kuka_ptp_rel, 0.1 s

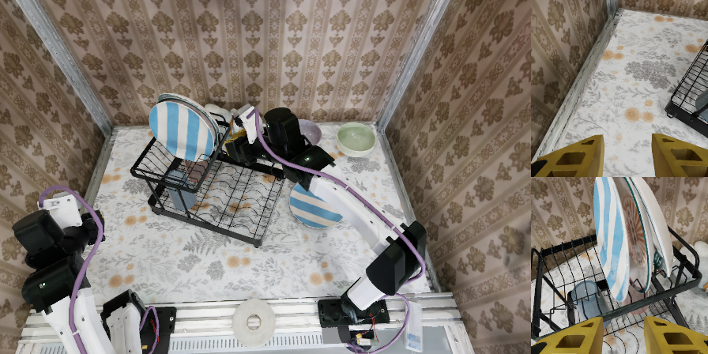R joints 37 90 91 -22 -16 0, 365 23 352, 56 75 -36, 77 -63 -12, 24. L joints 32 34 54 -54 12 8, 197 385 270, 80 25 -55, 30 -95 0, 30. Camera -136 -34 924, 56 -3 -83, -4 -100 1

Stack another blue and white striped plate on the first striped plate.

R: PTP_REL {A1 0.01, A2 0.37, A3 -0.11, A4 0.57, A5 -0.16, A6 0.08}
R: GRIP(24.0)
L: GRIP(29.8)
